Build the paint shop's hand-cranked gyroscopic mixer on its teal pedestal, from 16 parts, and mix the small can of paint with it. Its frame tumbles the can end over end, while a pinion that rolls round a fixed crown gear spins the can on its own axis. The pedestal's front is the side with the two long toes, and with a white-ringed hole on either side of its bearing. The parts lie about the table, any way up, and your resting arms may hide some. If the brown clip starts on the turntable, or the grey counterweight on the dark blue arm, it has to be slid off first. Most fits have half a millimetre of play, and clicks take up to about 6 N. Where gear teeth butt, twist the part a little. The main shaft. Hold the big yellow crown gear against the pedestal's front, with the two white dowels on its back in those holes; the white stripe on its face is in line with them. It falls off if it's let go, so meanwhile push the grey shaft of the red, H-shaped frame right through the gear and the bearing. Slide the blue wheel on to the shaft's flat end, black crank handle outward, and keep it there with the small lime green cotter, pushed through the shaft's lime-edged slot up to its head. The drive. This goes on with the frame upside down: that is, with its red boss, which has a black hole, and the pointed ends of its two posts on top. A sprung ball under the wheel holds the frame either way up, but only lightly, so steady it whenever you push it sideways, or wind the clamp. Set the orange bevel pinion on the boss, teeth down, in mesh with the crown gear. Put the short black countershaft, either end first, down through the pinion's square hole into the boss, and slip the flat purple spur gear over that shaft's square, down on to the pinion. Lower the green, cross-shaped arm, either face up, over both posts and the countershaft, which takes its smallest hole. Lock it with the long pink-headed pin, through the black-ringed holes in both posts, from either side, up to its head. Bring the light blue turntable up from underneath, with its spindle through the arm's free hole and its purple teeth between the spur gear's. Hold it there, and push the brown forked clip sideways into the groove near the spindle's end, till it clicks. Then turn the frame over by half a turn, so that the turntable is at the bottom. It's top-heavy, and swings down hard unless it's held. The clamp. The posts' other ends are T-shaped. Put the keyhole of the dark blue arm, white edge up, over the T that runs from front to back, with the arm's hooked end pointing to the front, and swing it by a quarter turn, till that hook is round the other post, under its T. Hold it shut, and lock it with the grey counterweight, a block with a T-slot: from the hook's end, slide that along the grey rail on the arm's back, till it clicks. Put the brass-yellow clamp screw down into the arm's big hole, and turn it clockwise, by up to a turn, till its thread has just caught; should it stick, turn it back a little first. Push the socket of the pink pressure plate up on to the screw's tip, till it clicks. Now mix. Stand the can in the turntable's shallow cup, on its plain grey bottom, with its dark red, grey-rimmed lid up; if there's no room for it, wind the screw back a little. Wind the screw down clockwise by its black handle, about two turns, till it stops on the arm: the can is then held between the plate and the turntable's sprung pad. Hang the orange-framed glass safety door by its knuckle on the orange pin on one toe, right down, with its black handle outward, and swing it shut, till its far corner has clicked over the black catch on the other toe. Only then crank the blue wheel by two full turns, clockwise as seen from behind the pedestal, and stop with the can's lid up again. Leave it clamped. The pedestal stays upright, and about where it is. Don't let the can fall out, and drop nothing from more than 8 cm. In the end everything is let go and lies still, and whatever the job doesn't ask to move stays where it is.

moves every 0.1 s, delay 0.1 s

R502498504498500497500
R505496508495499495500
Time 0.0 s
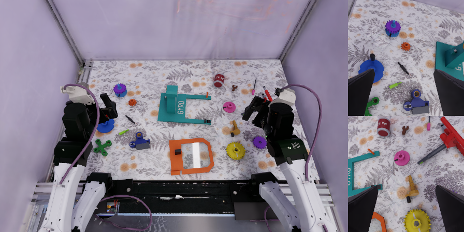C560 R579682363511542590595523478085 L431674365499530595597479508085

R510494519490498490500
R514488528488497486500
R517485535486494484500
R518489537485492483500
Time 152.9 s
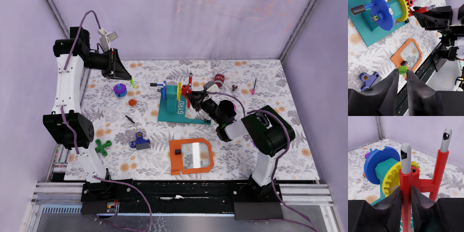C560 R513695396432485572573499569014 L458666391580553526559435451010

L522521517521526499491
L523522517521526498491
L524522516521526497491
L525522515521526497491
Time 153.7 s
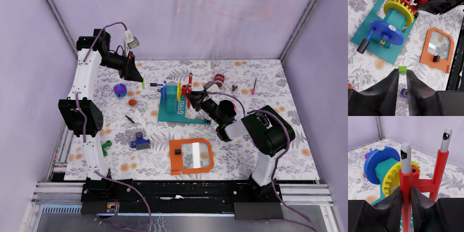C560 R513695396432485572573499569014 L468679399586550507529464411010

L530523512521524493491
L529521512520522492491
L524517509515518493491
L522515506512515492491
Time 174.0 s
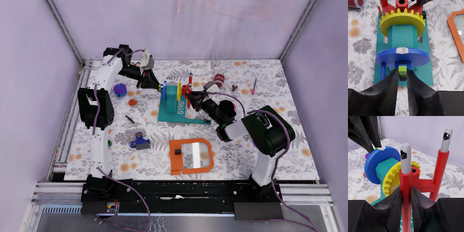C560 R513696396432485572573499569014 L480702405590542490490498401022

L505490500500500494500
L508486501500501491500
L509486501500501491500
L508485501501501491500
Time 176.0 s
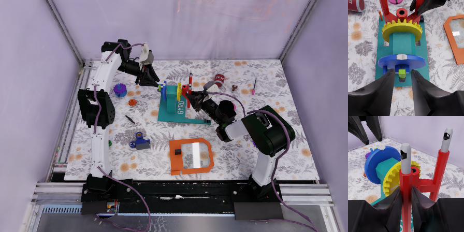C560 R513696396432485572573499569014 L481692405592537489489498401023

L499497501
L499498501
L500498501
hold
hold
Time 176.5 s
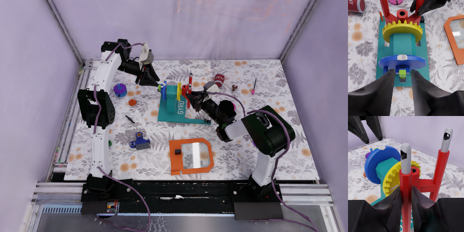C560 R513696396432485572573499569014 L482692405592537489489498401023

L490504504501498502500
L480509508502497504500
L468515511502495507500
L457521514502493509500
L451526515502492512500
L462525510501495511500
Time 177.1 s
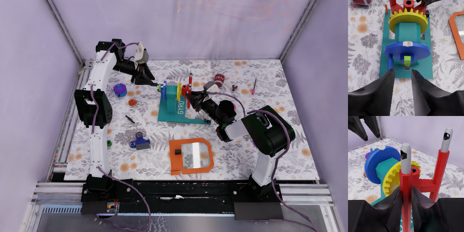C560 R513696396432485572573499569014 L472693409592540496496500400023

L463528506500495511533
L462531504500496512533
L455534504499495513524
L460526505501496512500
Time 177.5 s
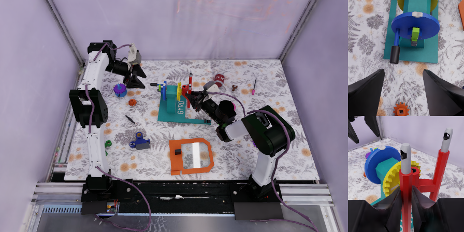C560 R513696396432485572573499569014 L463698411589546501501500400056

L460528504501496511500
L461534501499497511500
L458539500499496512500
L459541501500496512500
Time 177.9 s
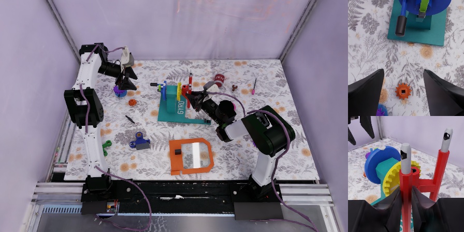C560 R513696396432485572573499569014 L453703412585552506507500400056

L464543500500497511500
L473537500501499509500
L479530500503500508500
L482526500503500507500
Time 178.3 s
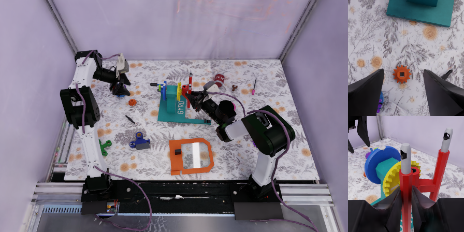C560 R513696396432485572573499569014 L445713412582556508510499401056

L483523500502500507500
L484518500503500507500
L485516500502500506500
L486517497501500506500
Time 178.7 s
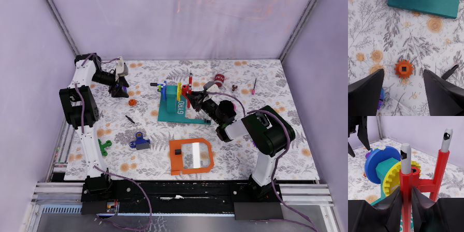C560 R513696396432485572572499569014 L443717412581558509511499401056

L486516497501500506500
L487517496501500506500
L488514496501500505500
L489511497501500505500
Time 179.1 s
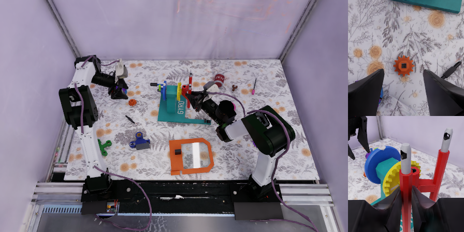C560 R513696396432485572572499569014 L441721412581559509512499401056

L490507498502501505500
L491505498502501505500
L491505497501501505500
L492505497501501505500
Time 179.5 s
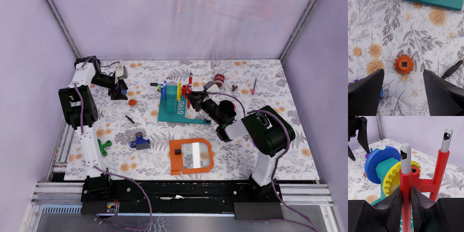C560 R513696396432485572572499569014 L441721412580559509511500401056

L493504497501500504500
L495503497
L497499499
L498493501
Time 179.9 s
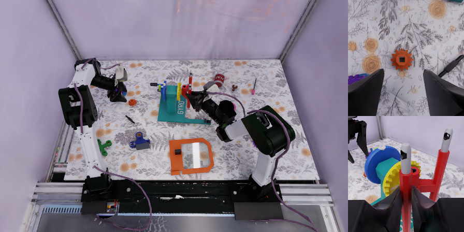C560 R513696396432485572572499569014 L439725411578562508511499401056

L500491503
L500491502
L501494501
L501497501
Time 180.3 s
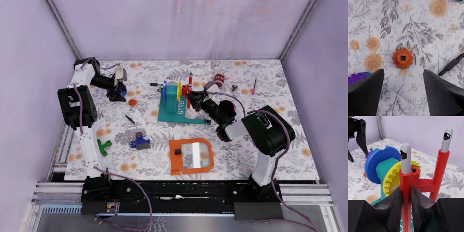C560 R513696396432485572572499569014 L438722411578562510511502401056

hold
hold
hold
L505507501499500499496
L508514501
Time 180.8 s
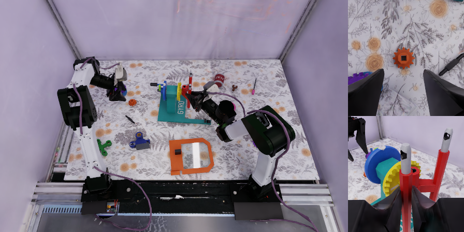C560 R513696396432485572572499569014 L438722411578562510511502401055

L511522501
L513528500498501498500
L514528500497500498500
L514522502498501498500
